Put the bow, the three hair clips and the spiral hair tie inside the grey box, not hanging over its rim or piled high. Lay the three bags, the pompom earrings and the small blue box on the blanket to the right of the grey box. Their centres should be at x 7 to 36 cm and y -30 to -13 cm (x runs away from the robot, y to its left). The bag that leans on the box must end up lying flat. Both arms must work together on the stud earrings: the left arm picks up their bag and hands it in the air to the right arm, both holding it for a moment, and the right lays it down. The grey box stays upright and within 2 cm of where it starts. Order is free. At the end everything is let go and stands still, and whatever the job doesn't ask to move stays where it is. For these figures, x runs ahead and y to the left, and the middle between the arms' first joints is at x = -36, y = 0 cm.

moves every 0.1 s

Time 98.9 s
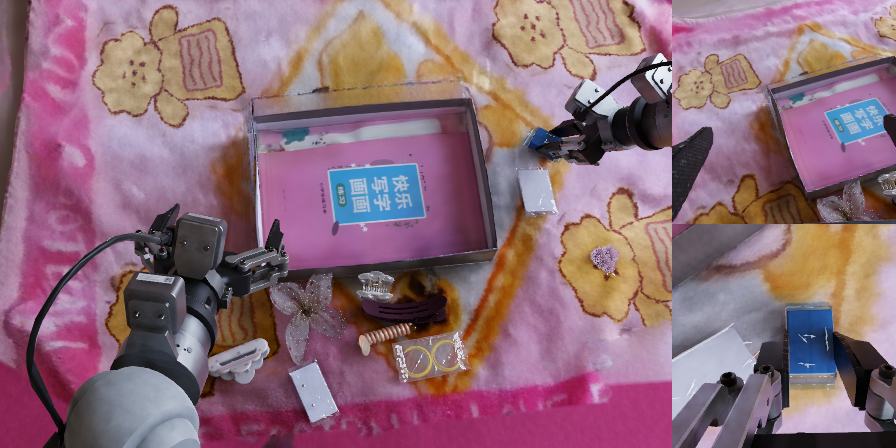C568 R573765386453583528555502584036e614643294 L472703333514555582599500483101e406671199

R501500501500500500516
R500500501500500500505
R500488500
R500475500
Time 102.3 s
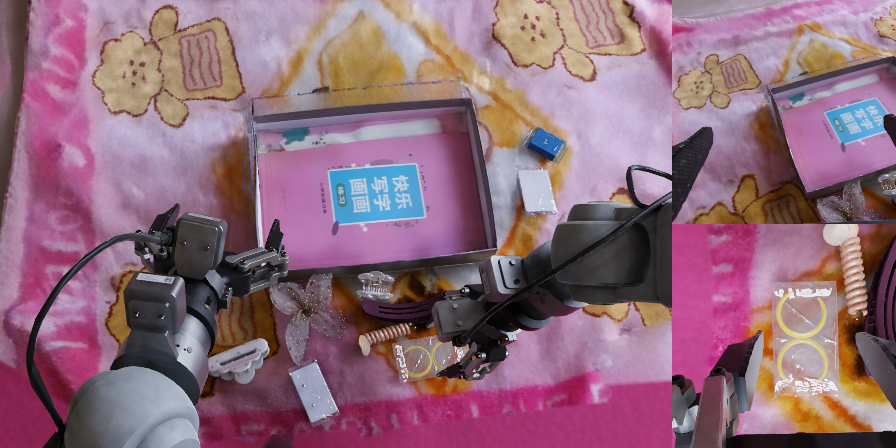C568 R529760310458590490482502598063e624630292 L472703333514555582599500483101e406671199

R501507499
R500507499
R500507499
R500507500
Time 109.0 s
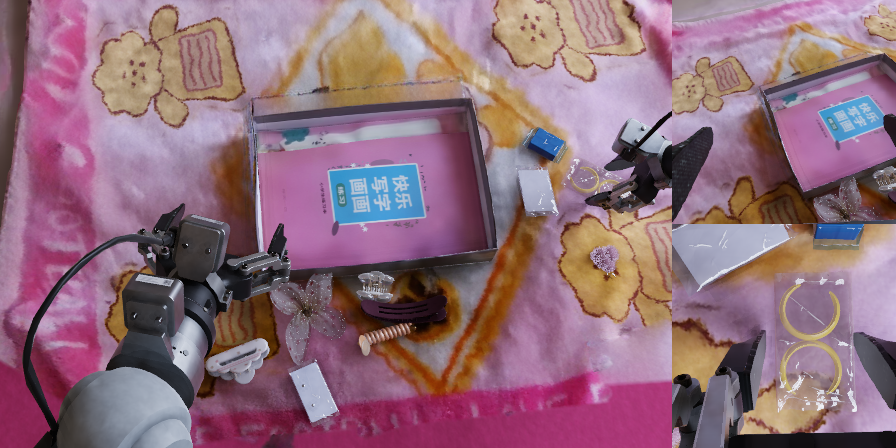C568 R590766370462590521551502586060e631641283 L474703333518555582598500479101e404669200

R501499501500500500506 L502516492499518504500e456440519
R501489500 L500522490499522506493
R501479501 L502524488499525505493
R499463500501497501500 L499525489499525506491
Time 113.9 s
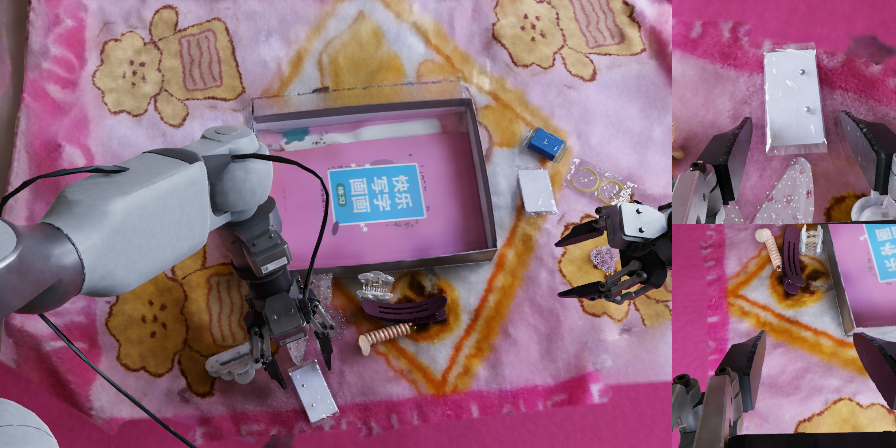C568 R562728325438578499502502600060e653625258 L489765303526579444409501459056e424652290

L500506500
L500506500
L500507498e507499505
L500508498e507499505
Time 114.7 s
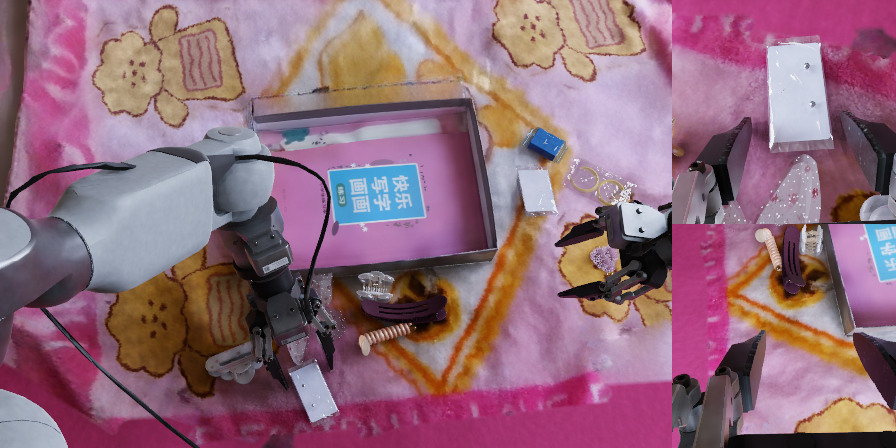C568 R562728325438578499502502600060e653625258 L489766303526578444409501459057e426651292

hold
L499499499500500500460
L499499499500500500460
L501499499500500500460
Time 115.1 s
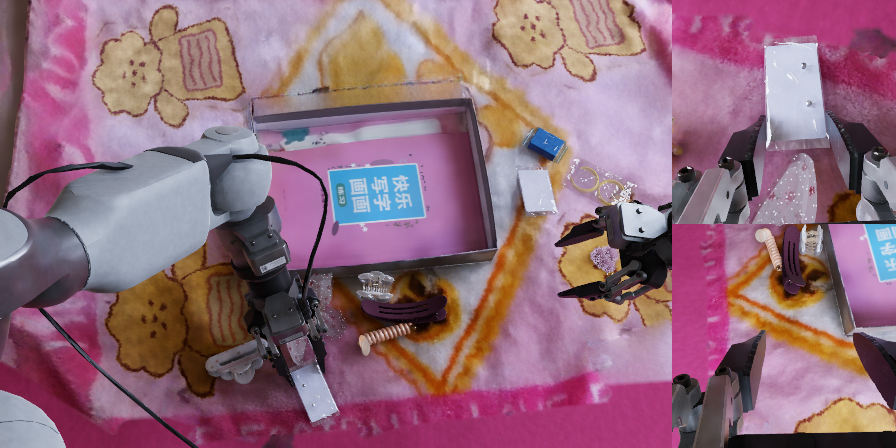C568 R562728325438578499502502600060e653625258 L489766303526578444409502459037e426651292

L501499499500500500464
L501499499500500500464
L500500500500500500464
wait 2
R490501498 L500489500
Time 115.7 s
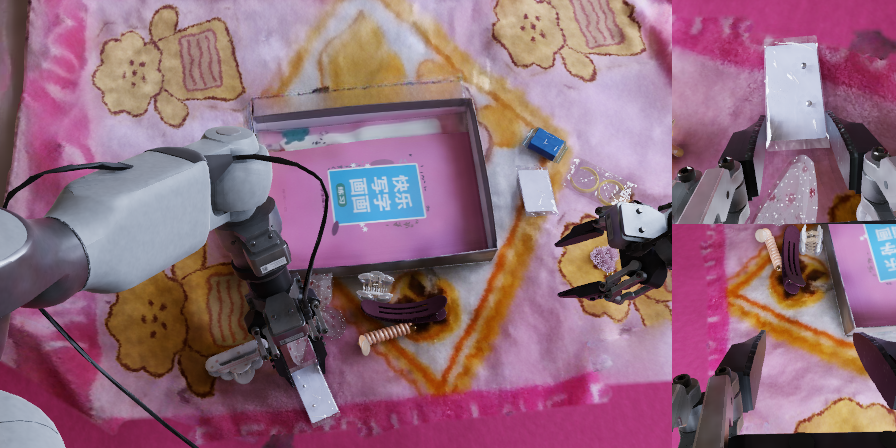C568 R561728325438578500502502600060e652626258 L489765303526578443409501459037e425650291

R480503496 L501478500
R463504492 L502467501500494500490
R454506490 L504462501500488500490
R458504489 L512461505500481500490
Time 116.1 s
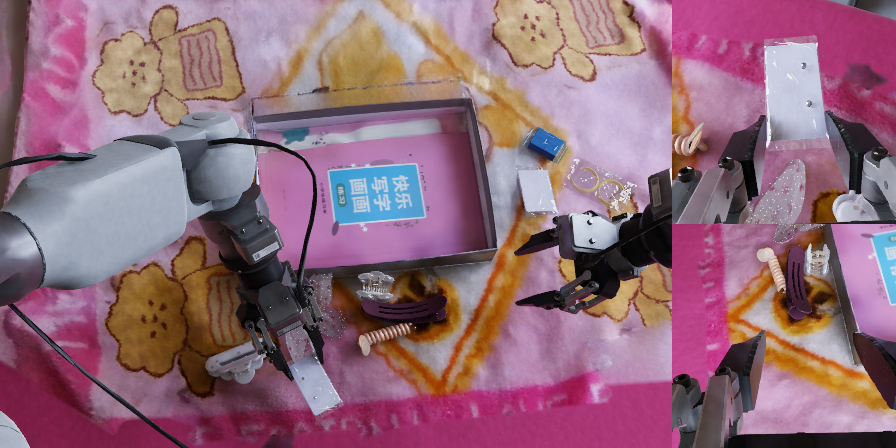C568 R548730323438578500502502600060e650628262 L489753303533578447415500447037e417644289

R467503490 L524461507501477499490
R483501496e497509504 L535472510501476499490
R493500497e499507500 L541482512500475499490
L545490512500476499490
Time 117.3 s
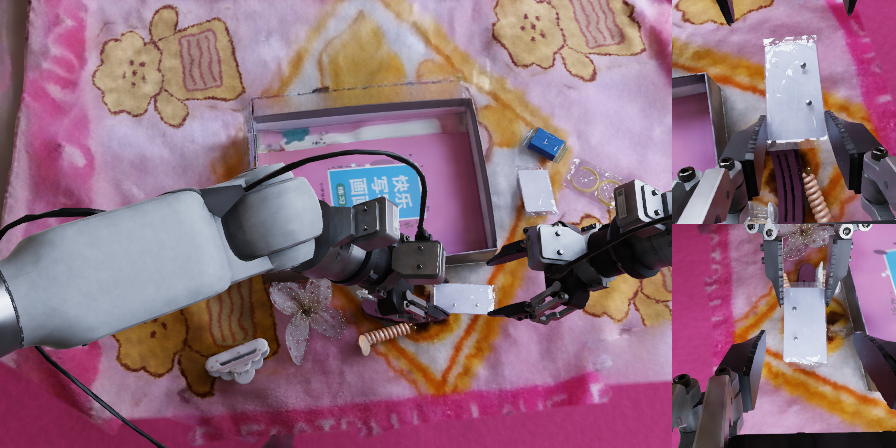C568 R542731321438578499502502600060e649630264 L532741320562579498496500400037e411648282

L507499498
L502500498
hold
hold
R500508500
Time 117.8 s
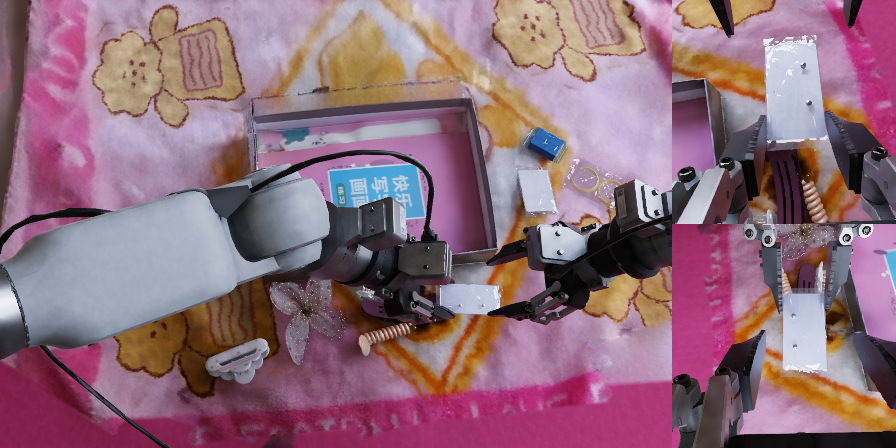C568 R542731321437578500502502600060e649631264 L533741320562579498496500400037e412648282

R500516499500501500500
R500519498
R500518498
R500516500
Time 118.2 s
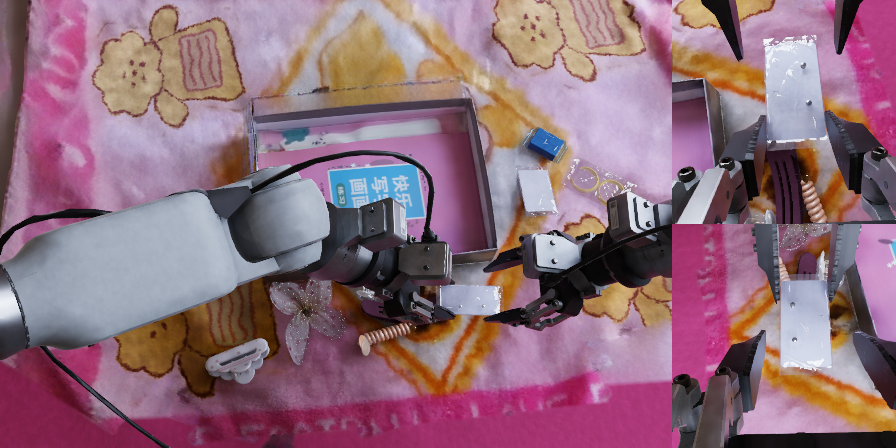C568 R542737321437578500502502600060e647633265 L533741319562579498497500400037e412649282

R500516500
R501510499500500500460
R500504499500500500460
R500500500500500500460
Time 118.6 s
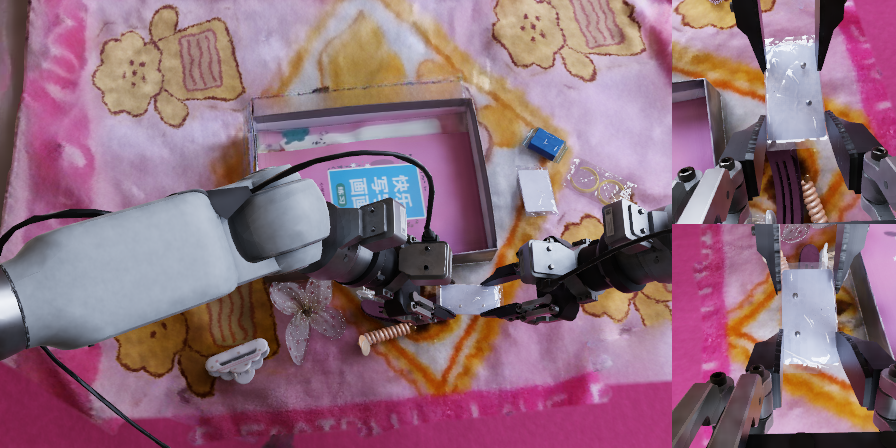C568 R542740320437578500502502600037e647634266 L533741319562579498497500400037e412649282

R500500501500501499463
R500500500500501499463
R500500501500500500463
hold
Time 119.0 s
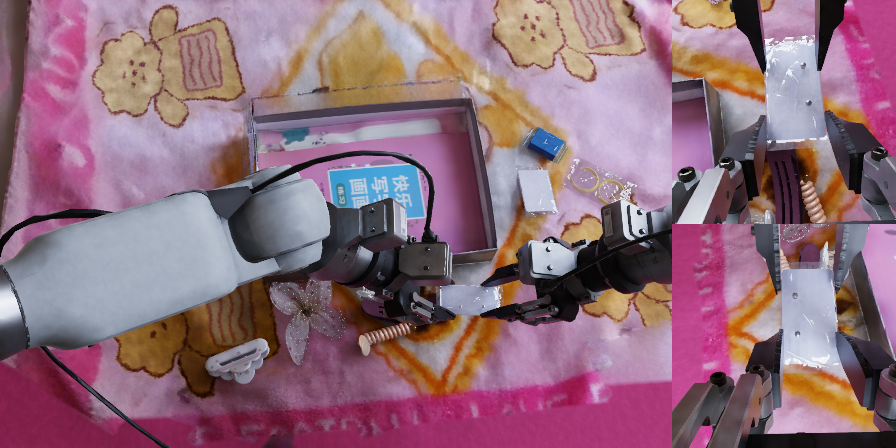C568 R542740320438578500502502600037e647634266 L533741319562579498497500400037e412649282

hold
hold
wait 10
L500499500500500500518
L500499500500500500518
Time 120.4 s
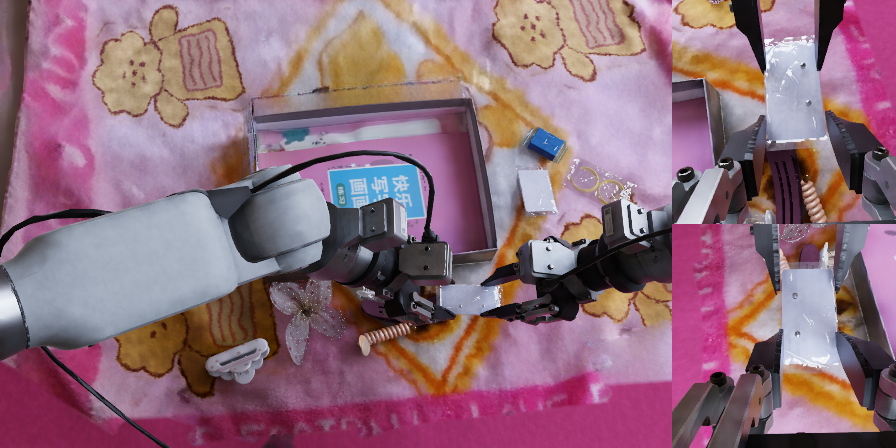C568 R542740320438578500502502600037e647634266 L533741319562579498497500400038e412649282

L500499500500500500516
R499500497 L499499501500499500505
R508501503500501500490 L489499503
R516502510 L479500504
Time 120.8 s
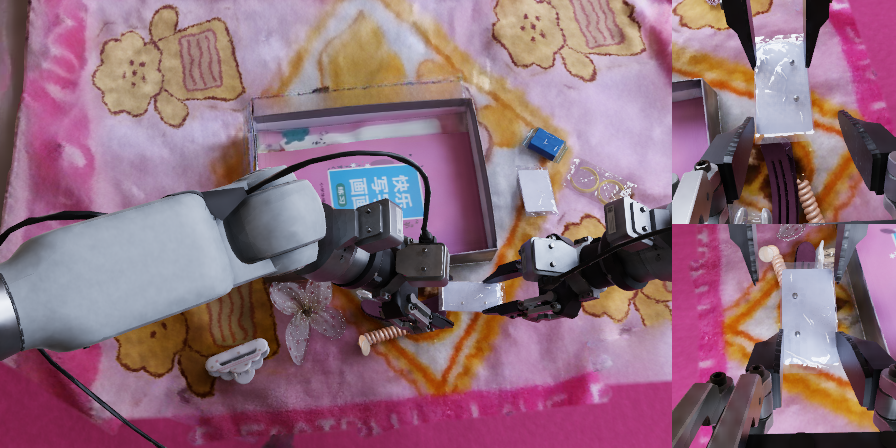C568 R544741322437578500503502600037e647634266 L531740319562578498497499400054e412648282

R532504521500504500490 L482509509495500505496
R542506530500506500490 L490519510490500509500
R548508533500507499490 L501521516487500512490
R548509533500506499490 L502522516485499514492
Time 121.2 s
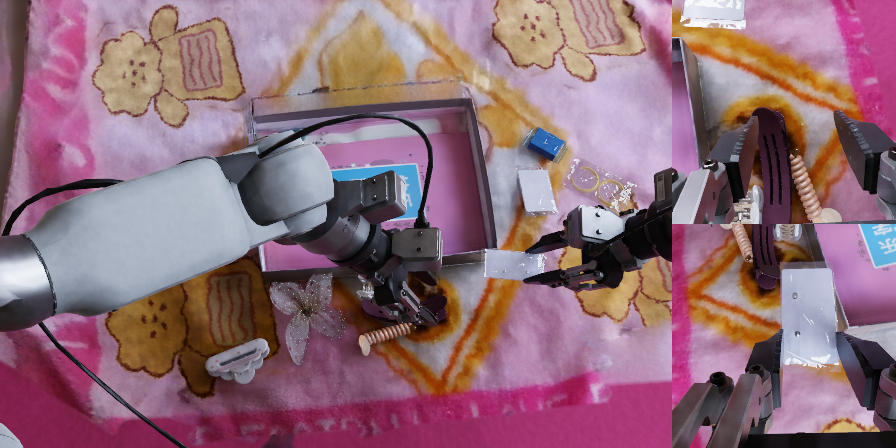C568 R559743333438578505510502600037e647635265 L529747320552583483496482402047e419648288

R542522528500506500490 L504516516489499511492
R535535525500506500490e491523505 L500514515492499509495e533492523
R520543510499505499490e489527504 L497509509496499505500e518489515
R510541504499505500490 L496504508
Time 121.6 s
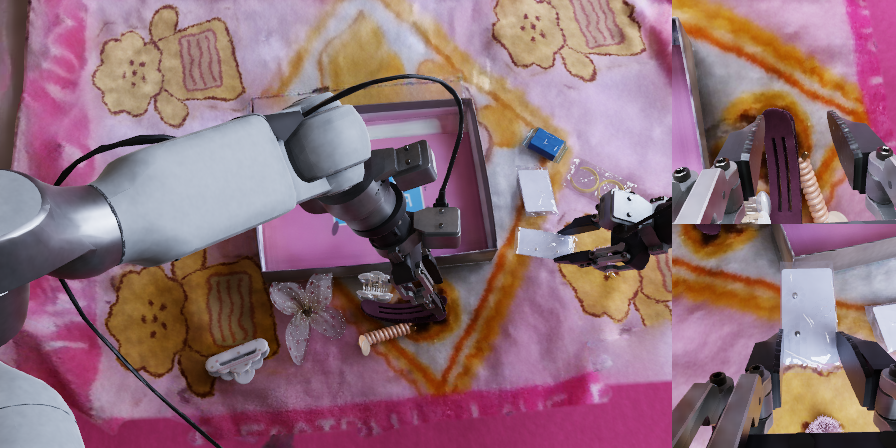C568 R570755342438578510517501598037e644641267 L530750323545585474498471404040e430646297

R501531498 L496502505
R501522498 L498501503
R501516499 L498500503
R500515499 L499500503e502490505
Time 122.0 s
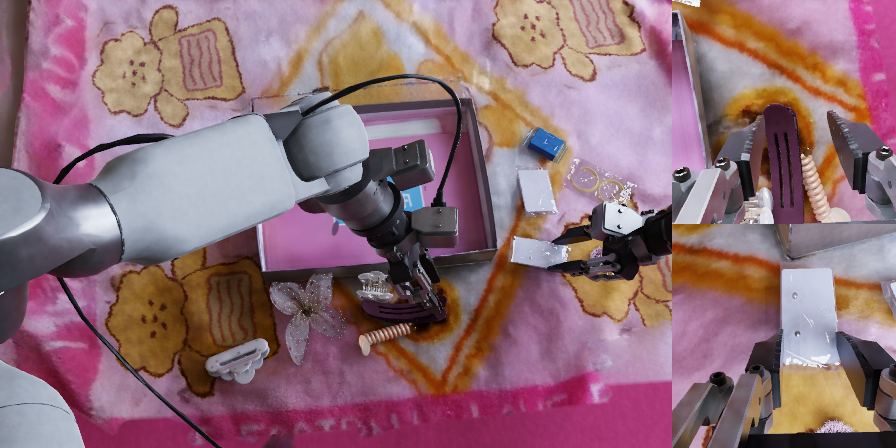C568 R570764342438578510519502598037e641646269 L530750323545585474499471404040e431645297

R500510497500500500518 L499500503e503488506
R500504497500500500518 L497501503
R500500498499500500516 L497501503
R499500497499500500505 L499501502
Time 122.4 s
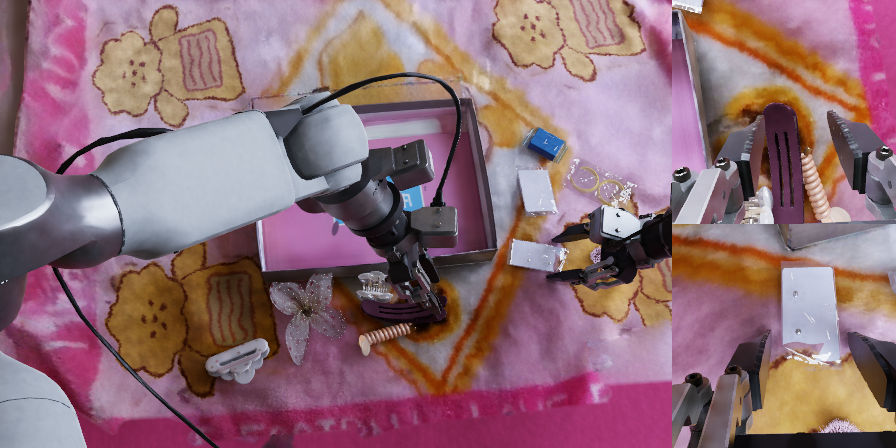C568 R570765342439578510519502598053e640647269 L530751324545586474499471404040e431643298

R499487498 L499500503
R499475498 L499500503e503491505
R502457499 L499500502e504489505
R503447498 L497501503
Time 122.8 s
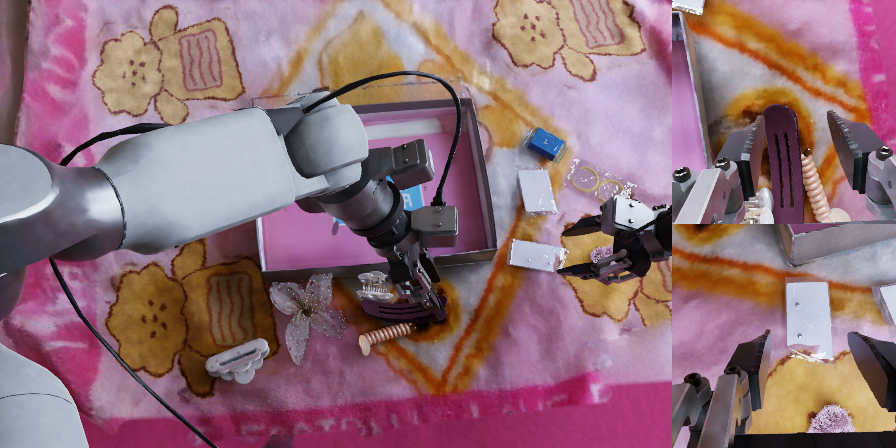C568 R572754341439579510520503598053e645641265 L530750324545586474499471404040e432640300

R517447498501499501528e520479475 L498501503
R527453496501499501528e518483473 L500500502
R531469496501500500538 L500500502
R525479496500500500524 L499500502e503492504
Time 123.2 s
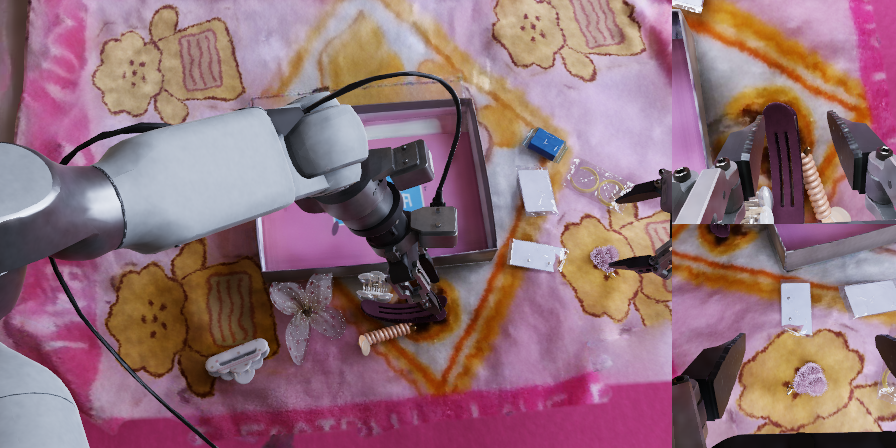C568 R583739341439579510519502598091e652634257 L530751324545585474499471404040e432640300

R511489497500499501514 L499500503e503492504
R503495499 L498501503
R498499499 L499501502
R498500498 L499500502
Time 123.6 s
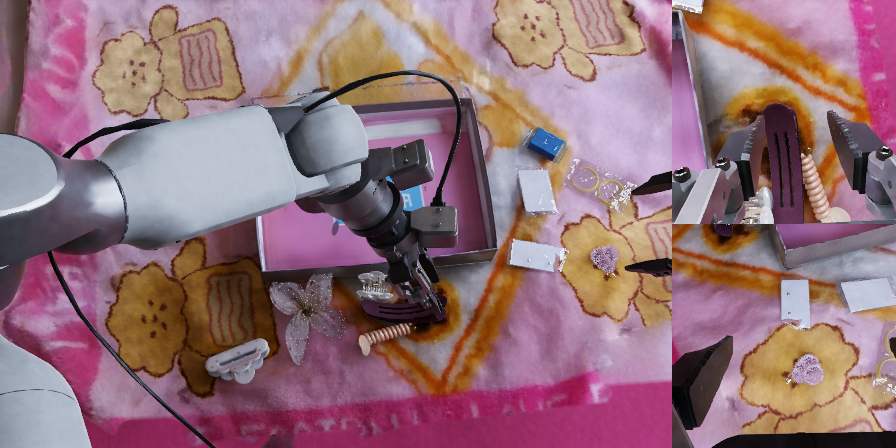C568 R585737340438578510519502598099e652633256 L529750324545586474499472404040e433638301

R499500498 L499500502
R499500499 L499500503
R498499499 L499500503
R498499499 L499500503
R498500498 L499501502
R498500498 L499501502
R498500498 L499500502
R498499499 L499500502
R498499499 L499500502
L499501502
L499501502
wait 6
L502507501500504500500
L504515502500508500500
L504518502500507500500
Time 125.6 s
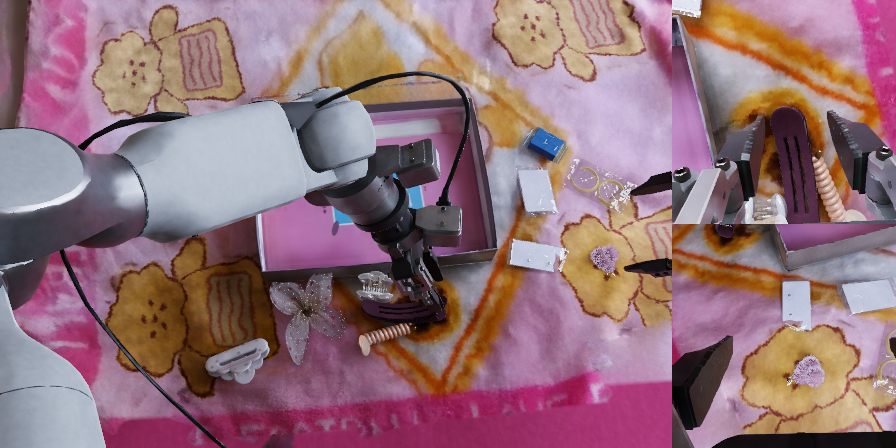C568 R585736340438578510519502598099e652633256 L531753325543586472493472404040e437639302

L501519501499505501500
L499517498
L500516497
L499516496
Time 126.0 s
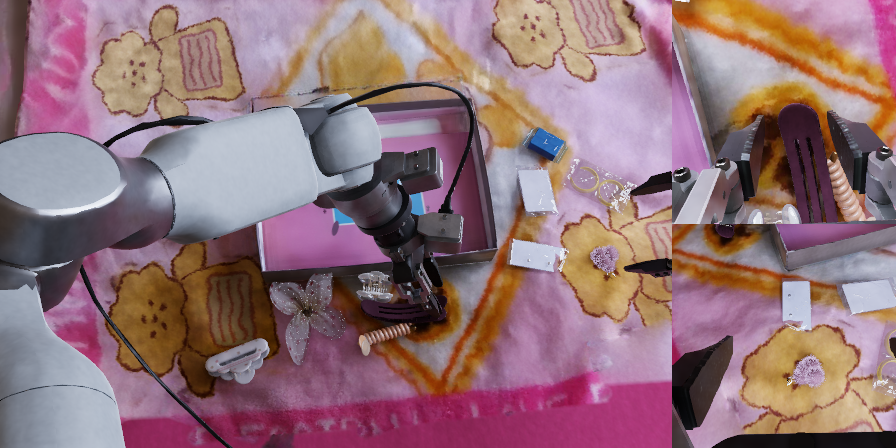C568 R585736340438578510519502598099e652633256 L531759325541586470489472405040e442642303

L499515496
L499509497500499500460
L499504498500499500460
L500501498500500500471
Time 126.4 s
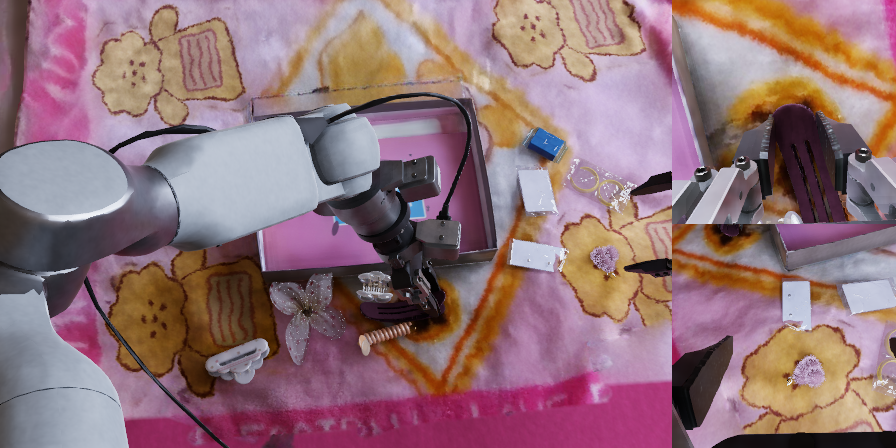C568 R585736340438578510519502598099e652633256 L531763325542586471490472404026e443644303

L500500498499500500475
L500500498499500500475
L500501498500500500475
L501501498
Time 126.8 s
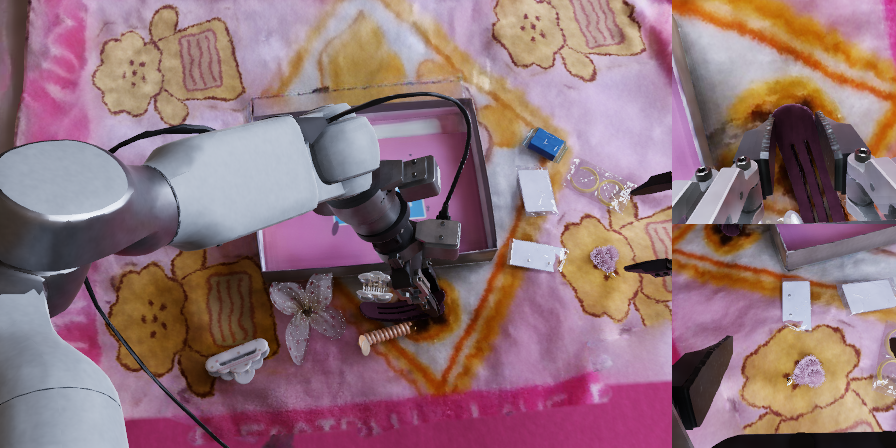C568 R585736340438578510519502598099e652633256 L531763325541586470490472405025e443644303

L501500498
L500500498
L500500497
L500500497
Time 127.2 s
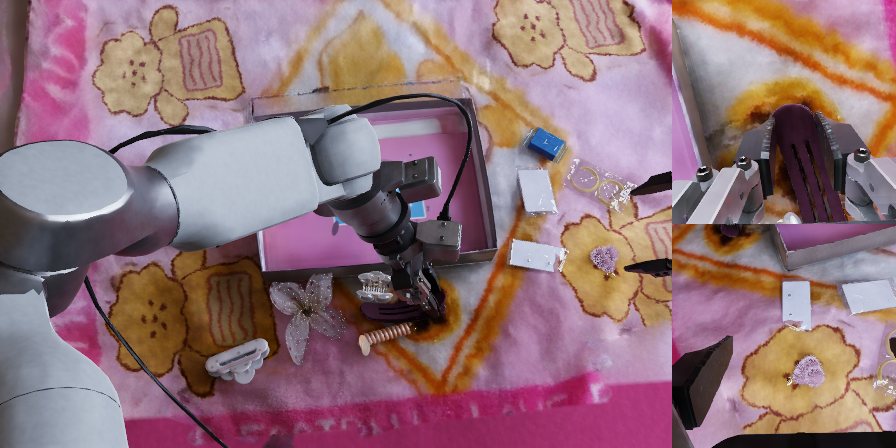C568 R585736340438578510519502598099e652633256 L531763324542586471489472404025e442644303

hold
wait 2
L500490498
L500479497
L502464501502498499490
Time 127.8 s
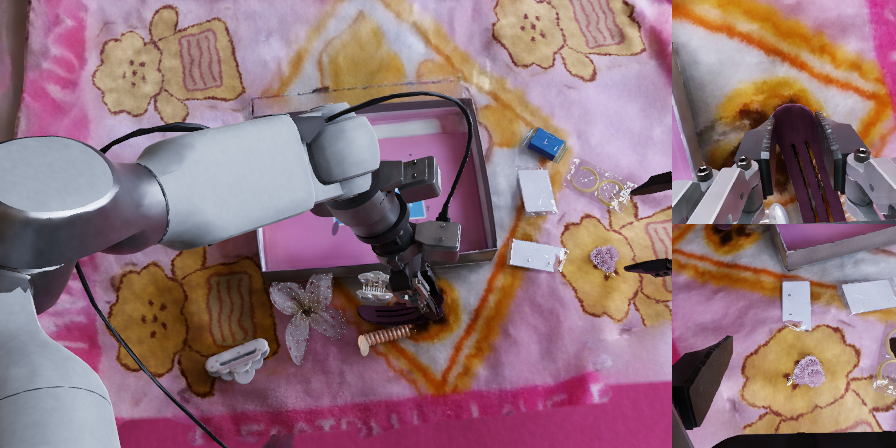C568 R585736340438578510519502598099e652633256 L530758323541586471491472404025e440641303

L504456502504497499490
L507456515507496499490
L511458528509495499490
L512474544509493500490
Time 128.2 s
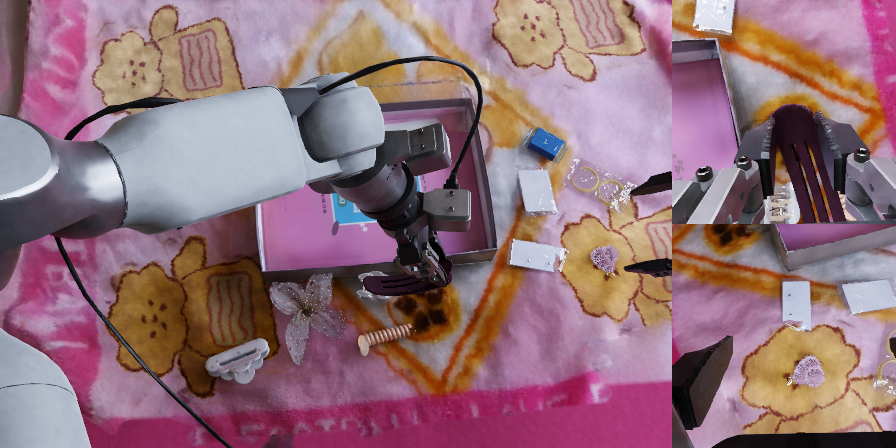C568 R585736340438578510519502598099e652633256 L532743331542589482498482402025e434634302

L512488552509493500490
L511497557509493500490
L510498559510492500490
L510499559510492500490e523499508
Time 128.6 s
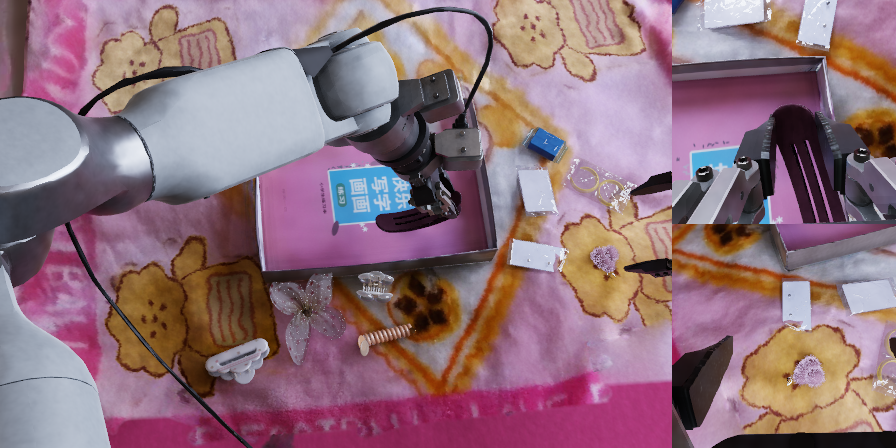C568 R585736340438578510519502598099e652633256 L536742353543590499508495400025e440634305

L510500556509492501490e526500508
L507513551509493501490
L507525546509492501490
L503537523507493501490
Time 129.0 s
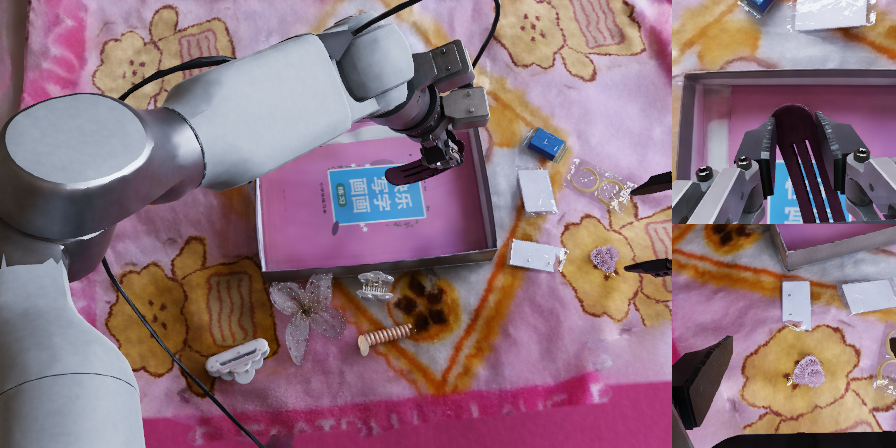C568 R585736340438578510519502598099e652633256 L538748372540590515518508402025e449638307

L502538507506495500490
L500530499503497500490
L501521498
L501514501
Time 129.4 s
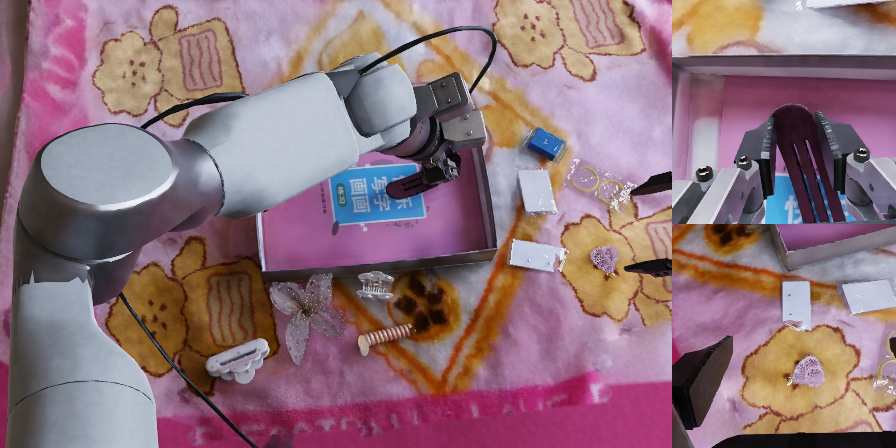C568 R585736340438578510519502598099e652633256 L539759373539590520521512403025e452645305

L499515501
L499510499
L500504499
hold
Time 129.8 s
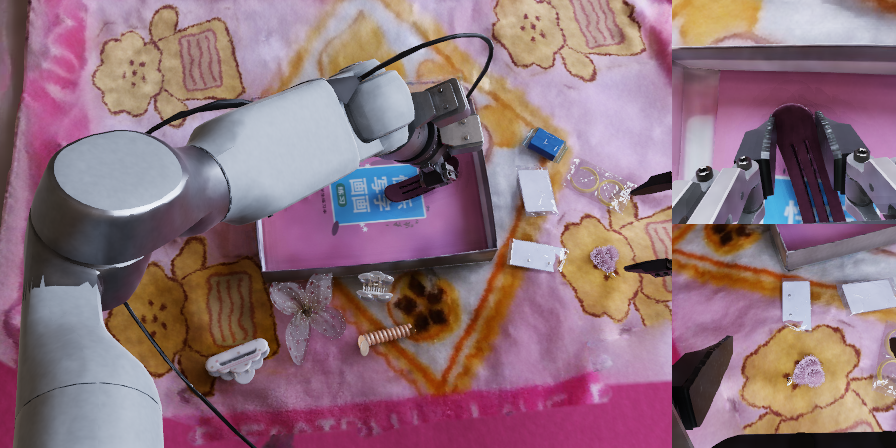C568 R585736340438578510519502598099e652633256 L538761373539590520522512403025e453646305

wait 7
L500501499500500500518
L500501499500500500518
L500500499500500500516
L500498501500500500505
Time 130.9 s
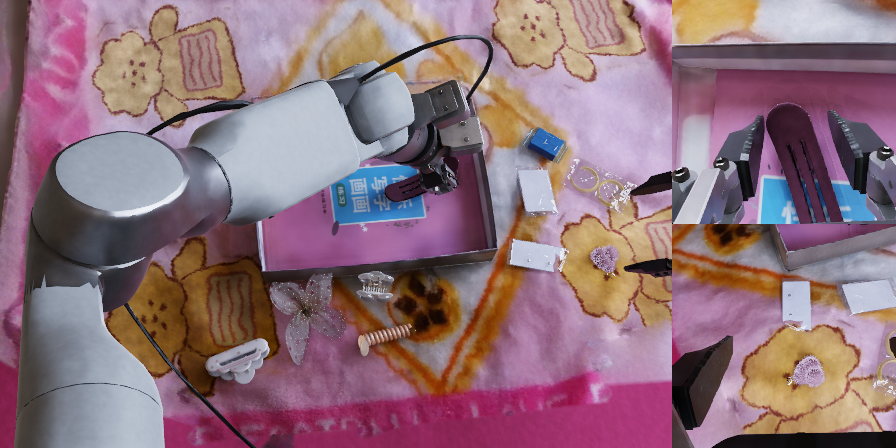C568 R585736340438578510519502598099e652633256 L538762373539590520522512403041e453646305

L501487501
L500476501
L498461496
L496453490500499499500
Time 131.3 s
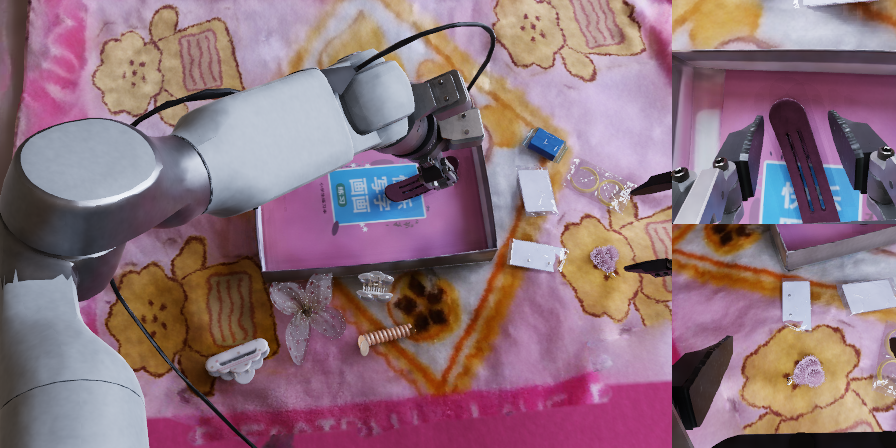C568 R585736340438578510519502598099e652633256 L537753371538590520522512403041e447642305

L491466472498499498500
L487481458498499498500
L482494447497499499500
L484495445496500498500
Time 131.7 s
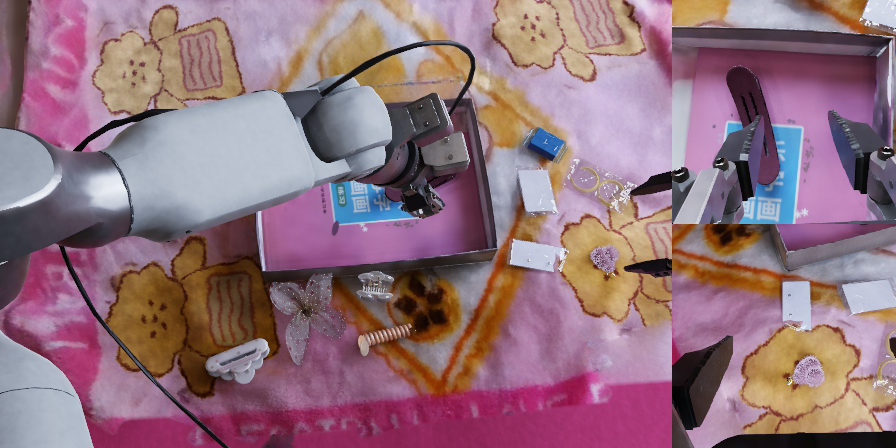C568 R585736340438578510519502598099e652633256 L530747355539590518525509404041e432637300

L483497445496500498500e467489487
L481497447497499499500e469486487
L480497447497499500500
L480497448497499499500
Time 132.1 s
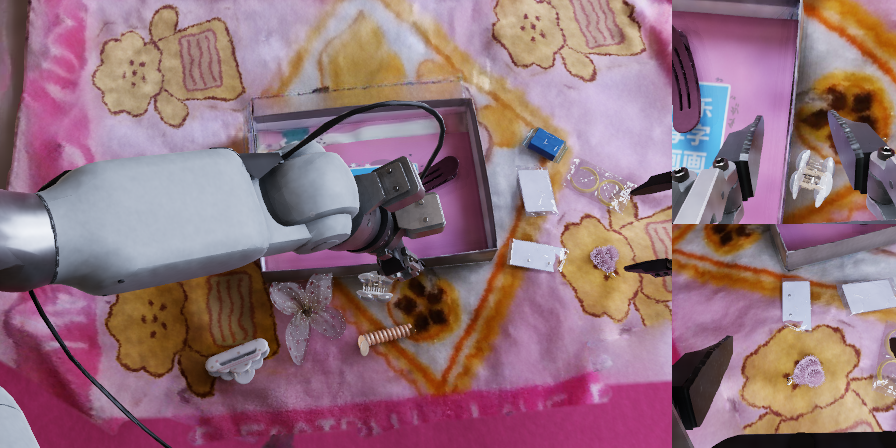C568 R585736340438578510519502598099e652633256 L522747335540590515527504404041e420634294

L481504449497499499495
L482511449497499499495e480494487
L487514460497500499500e490493494
L488514472
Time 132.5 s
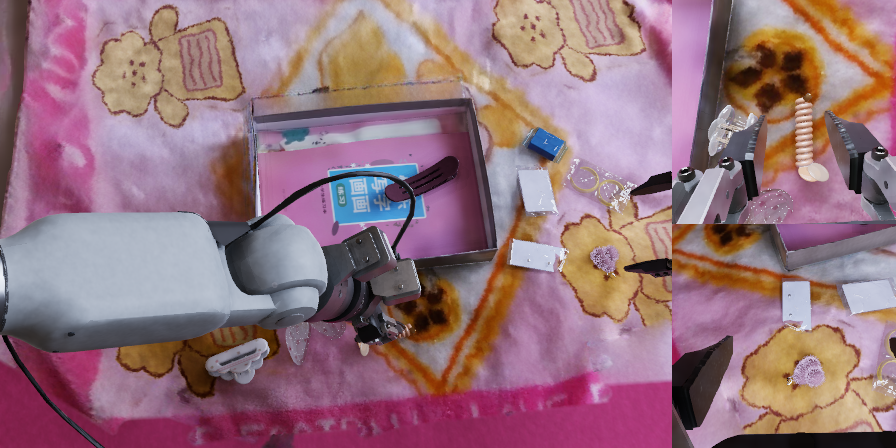C568 R585736340438578510519502598099e652633256 L517751318541590512528500404037e413633289

L494507490
L498502495
L501498500
L501498501
L500498501
L500498501
L500498501
L501498501
L501498501
L501498501
L501498501
L500498501
L500499501
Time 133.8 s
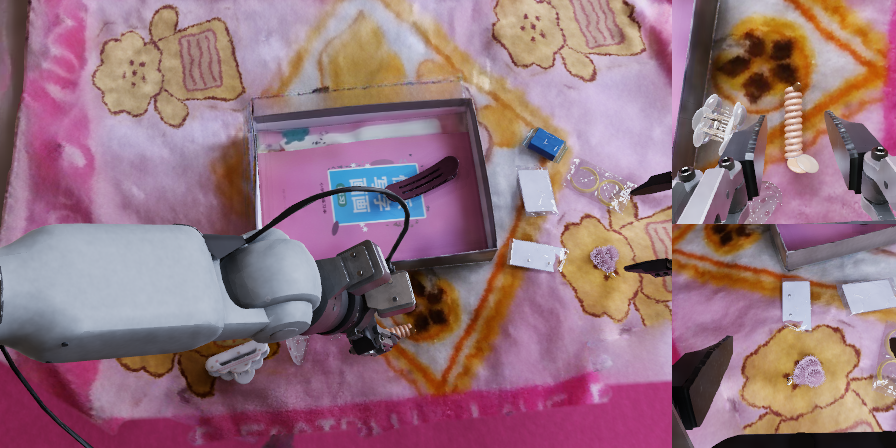C568 R585736340438578510519502598099e652633256 L515753315541590512528500404037e412634288

hold
L500499502
L500499502
L501498501
L501498501
L500499502
L500499502
L500499501
L500499501
L500499502
L500499502
L500499502
L500507502500502500500
L500515502500504500500
L498520501500504500500
L497520500499504500500
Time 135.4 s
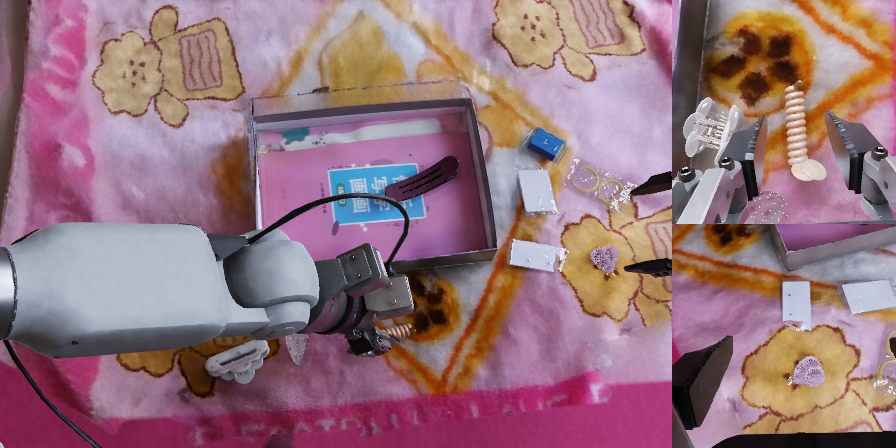C568 R585736340438578510519502598099e652633256 L516758316542590510523500403037e414635290

L497518500e511501508
L498516501e510501508
L498514502
L499513503
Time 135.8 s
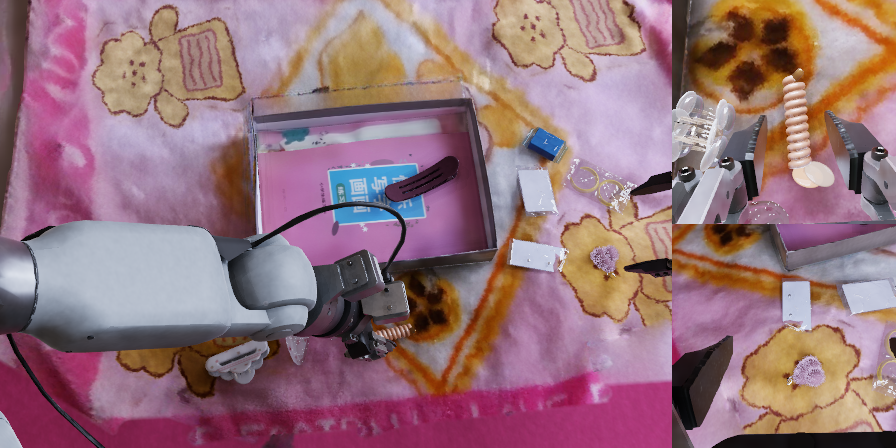C568 R585736340438578510519502598099e652633256 L515764316542590509522499402037e417636292

L499508500500499501463
L499503499500500501463
L500500500500500500474
L501499500500500500488
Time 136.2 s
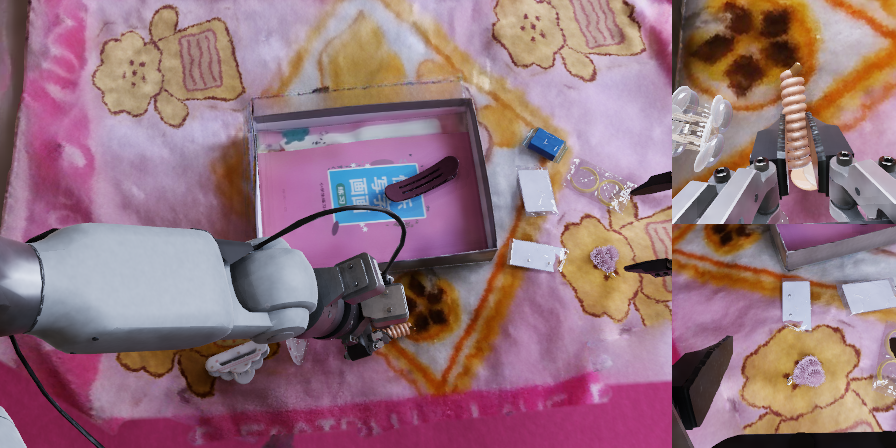C568 R585736340438578510519502598099e652633256 L515765316542590509522499402012e418637292

L500500500500500500488
L500500500500500500488
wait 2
L500488500
L500477500
L502462503
L504454504501502499490
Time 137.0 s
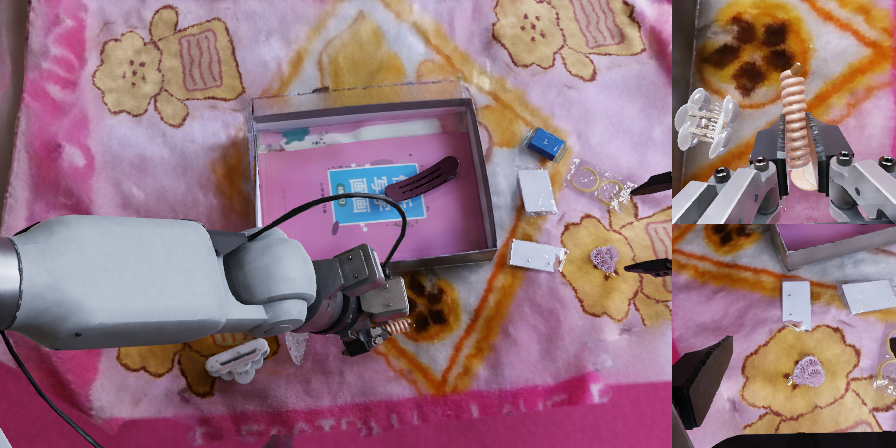C568 R585736340438578510519502598099e652633256 L514756315541591508522499402012e416632292

L513455518501503499490
L520461532501503499490
L526476547502503499490e529482523
L527490555502503500490e538488526
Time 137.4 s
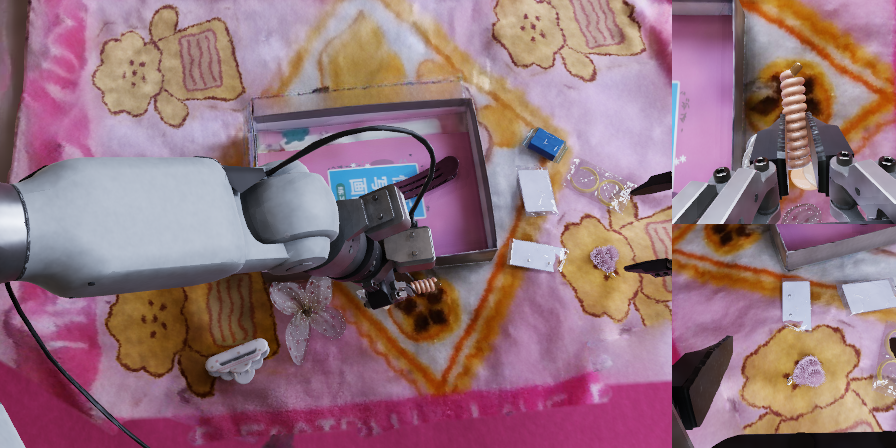C568 R585736340438578510519502598099e652633256 L523744327543590506516498401012e421625296

L526498557502503501490
L526499558501502501490
L526507555501502500490
L524516553502502500490
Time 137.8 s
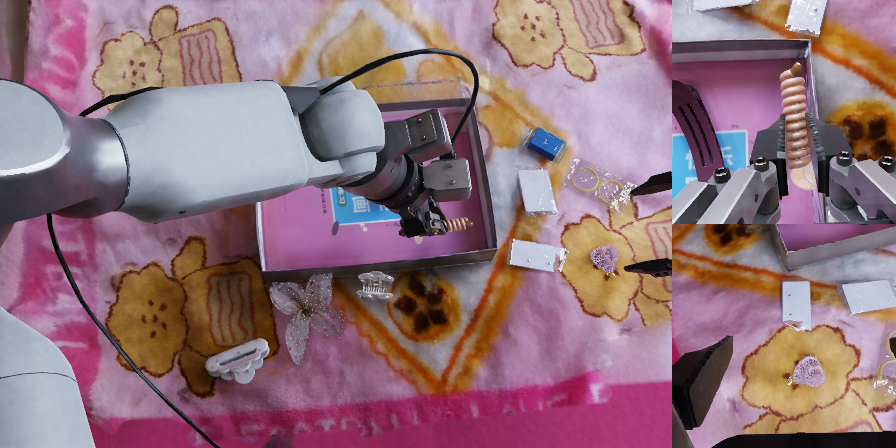C568 R585736340438578510519502598099e652633256 L533746347543590504511499401012e437626305

L512531533
L504538517501501500490
L497534504
L497524501
